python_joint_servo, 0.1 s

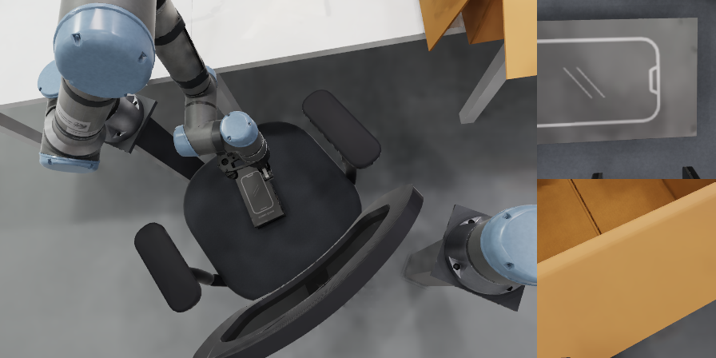R joints -72 -55 -112 -78 82 16, 376 -537 413, 45 -2 -89, -1 -100 2, 88. L joints -153 -135 -140 3 92 159, 55 94 -185, 2 4 -100, 67 74 4, 52. Camera -162 -254 833, 17 30 -94, 40 -89 -21
right.servo_j([-1.263, -0.951, -1.957, -1.362, 1.423, 0.271])
right.gripper.move(0.088)
left.servo_j([-2.666, -2.349, -2.435, 0.054, 1.611, 2.772])
left.gripper.move(0.052)

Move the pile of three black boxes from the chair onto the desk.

left.servo_j([-2.651, -2.426, -2.406, 0.103, 1.611, 2.793])
left.gripper.move(0.053)
